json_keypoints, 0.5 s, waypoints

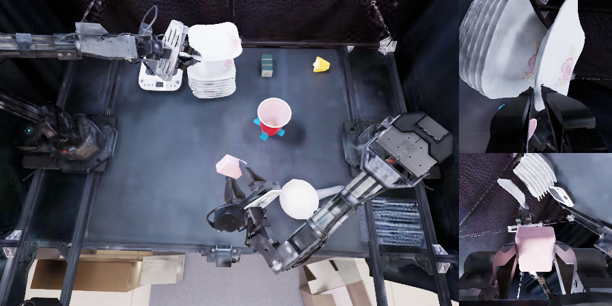R -137 -23 217, 90 42 -14, -40 63 -67, 35. L 210 95 194, 49 -55 -67, 54 -41 73, 8. Camera -314 -22 805, 35 2 -94, 3 -100 -1
{"right": {"points": [-244.8, -73.9, 234.0, -126.3, -40.6, 235.4, -148.4, -6.0, 198.6]}, "left": {"points": [150.8, 161.3, 274.5, 217.1, 89.0, 203.9, 202.0, 100.6, 183.4]}}

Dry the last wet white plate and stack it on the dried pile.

{"right": {"points": [-244.8, -74.0, 233.7, -133.3, -29.8, 223.5, -141.3, -17.2, 210.1]}, "left": {"points": [154.7, 162.1, 271.8, 220.3, 91.5, 199.6, 210.3, 100.3, 184.7]}}
